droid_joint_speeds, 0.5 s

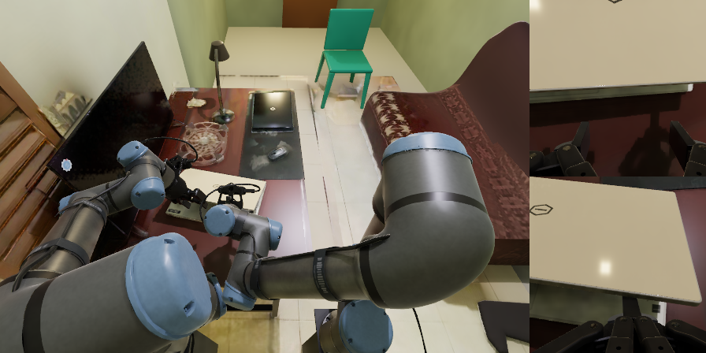R joints -15 -94 -133 -35 55 75, 379 67 115, 58 -4 -82, -6 -100 0, 0. L joints -64 -78 -132 -67 70 38, 386 210 147, 6 -36 -93, -21 -92 34, 71. Camera -94 -40 906, 63 1 -78, 1 -100 -1

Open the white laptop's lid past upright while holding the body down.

[-0.22, 0.10, 0.22, -0.17, 0.04, -0.27, 1.00, 0.10, -0.11, -0.07, 0.08, -0.17, 0.09, 0.55]
